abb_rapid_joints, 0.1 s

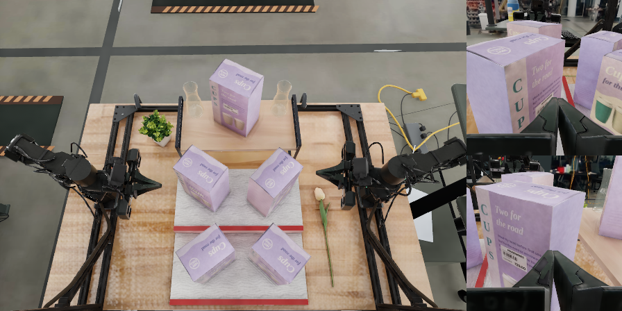R joints 24 12 18 -16 31 2, 0 -229 239, 15 98 -13, 99 -15 4, 0. L joints -25 16 21 -15 -22 -5, -39 224 247, -4 -99 -15, -100 4 1, 0. Camera -303 11 1023, 42 1 -91, 0 -100 -1
T_ROB_R: MoveAbsJ [23.5,11.8,18.0,-15.5,30.6,2.5], vmax, fine, tool0;
T_ROB_R: g_MoveTo 0.0;
T_ROB_L: MoveAbsJ [-25.3,16.3,20.9,-15.0,-22.2,-5.3], vmax, fine, tool0;
T_ROB_L: g_MoveTo 0.0;

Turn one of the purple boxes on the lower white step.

T_ROB_R: MoveAbsJ [26.7,14.7,21.6,-18.8,33.1,5.0], vmax, fine, tool0;
T_ROB_L: MoveAbsJ [-29.6,21.7,25.9,-18.1,-24.9,-6.6], vmax, fine, tool0;
